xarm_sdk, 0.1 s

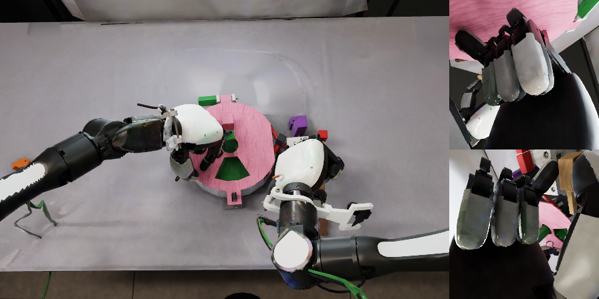R 341 -155 105, 8 -19 -98, -100 1 -8, 14, tips 32 89 71, 37 52 75, 25 72 2, 41 69 -11, 56 66 -23. L 375 74 81, -63 -37 -69, 68 -68 -26, 9, tips 29 -91 71, 31 -60 76, 11 -76 7, 25 -76 -5, 41 -76 -18. Camera 149 -4 856, 33 4 -94, 1 -100 -3
right.set_servo_cartesian([340.5, -155.0, 104.9, -175.1, -10.7, -91.5])
right.set_gripper_position(127)
right.move_thumb(32.3, 89.0, 71.3)
right.move_index(36.9, 51.9, 75.2)
right.move_middle(25.0, 71.8, 1.8)
right.move_ring(40.6, 68.6, -10.6)
right.move_little(56.1, 65.7, -22.8)
left.set_servo_cartesian([374.7, 74.0, 80.8, -159.3, 42.8, 59.4])
left.set_gripper_position(80)
left.move_thumb(29.4, -90.7, 70.7)
left.move_index(31.0, -60.0, 75.7)
left.move_middle(10.8, -76.4, 7.1)
left.move_ring(25.3, -76.4, -5.0)
left.move_little(40.6, -76.1, -17.7)

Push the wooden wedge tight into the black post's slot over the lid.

right.set_servo_cartesian([337.1, -119.3, 96.6, -174.9, -10.4, -88.1])
right.set_gripper_position(0)
right.move_thumb(32.4, 89.0, 71.3)
right.move_index(36.9, 51.8, 75.2)
left.set_servo_cartesian([374.5, 74.2, 81.0, -159.1, 42.9, 59.6])
left.set_gripper_position(63)
left.move_thumb(29.4, -90.9, 70.8)
left.move_index(31.0, -59.8, 75.8)
